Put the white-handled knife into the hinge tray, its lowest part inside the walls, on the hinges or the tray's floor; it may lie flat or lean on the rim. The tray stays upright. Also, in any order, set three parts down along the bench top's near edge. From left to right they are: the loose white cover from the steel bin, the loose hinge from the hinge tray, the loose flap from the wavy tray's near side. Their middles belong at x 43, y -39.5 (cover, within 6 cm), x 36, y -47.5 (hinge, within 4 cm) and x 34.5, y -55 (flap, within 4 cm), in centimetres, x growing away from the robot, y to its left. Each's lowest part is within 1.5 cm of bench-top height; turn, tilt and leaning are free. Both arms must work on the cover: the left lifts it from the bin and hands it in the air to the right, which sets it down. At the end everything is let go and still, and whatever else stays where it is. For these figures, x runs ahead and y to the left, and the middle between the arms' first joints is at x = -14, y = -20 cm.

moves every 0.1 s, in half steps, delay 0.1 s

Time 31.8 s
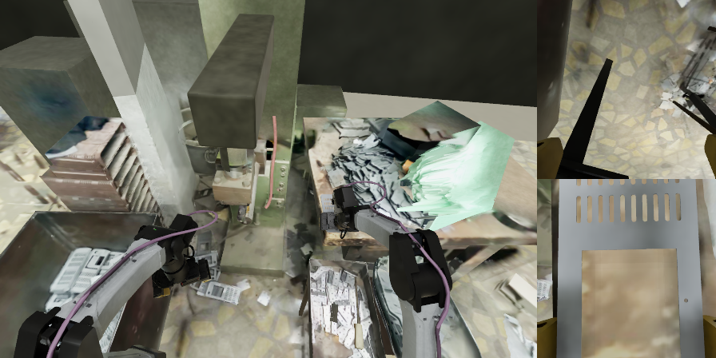C546 R568700391504588548600497497083 L444680322501600500594499534094

R494502499
R496500499
hold
hold
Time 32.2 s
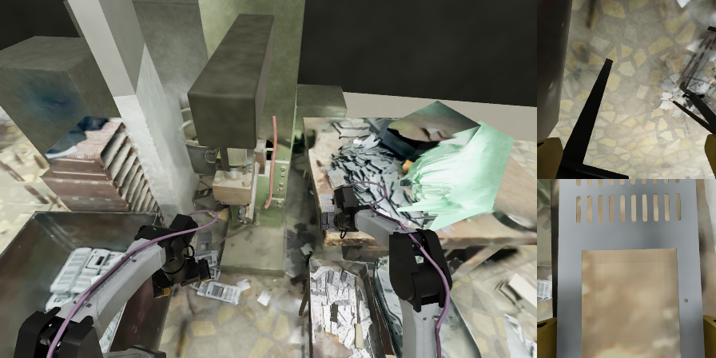C546 R568700391503588548600498497083 L444680322501600500594499534094

hold
hold
R500500500500500500514
R500500500500500500512
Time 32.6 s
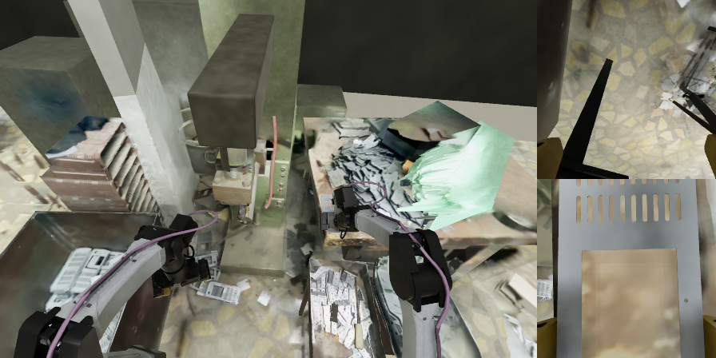C546 R568700391503588548600499497083 L444680322501600500594499534094

R500500500500500500510
hold
R499502496
R499502496
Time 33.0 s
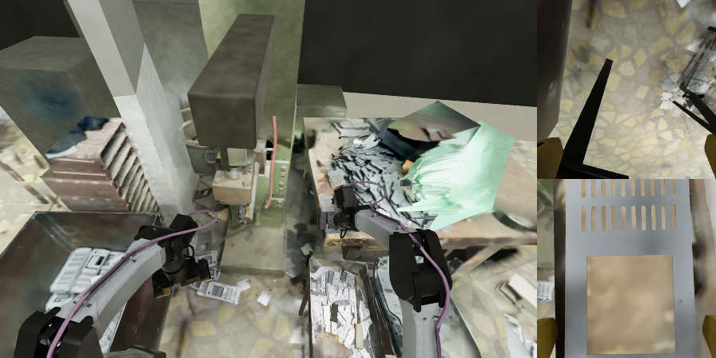C546 R568700391503587548600499497094 L444680322501600500594499534094

R499476496
R499448496
R500426486498494498500
R498410474495490497500
R497428442493478495500
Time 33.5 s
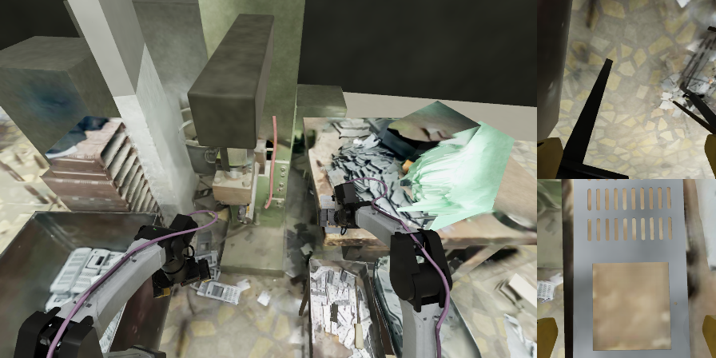C546 R568696392503588547600498498094 L444680322501600500594499534094

R493444420490466491500
R490474402488458490500
R489502392486452488500
R489518392484450488500
